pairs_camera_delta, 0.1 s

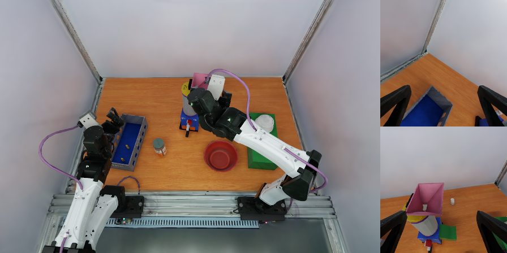R 73 -131 759, 8 -64 76, 99 15 2, 92. L -339 -37 815, -25 -72 65, 83 -51 -24, 92. Camera 966, -1 -51 -86

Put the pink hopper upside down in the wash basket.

R: position x=-37 y=+23 z=-11 rotation rx=+6.1 ry=+7.0 rz=+0.4 | L: position x=+0 y=+0 z=+0
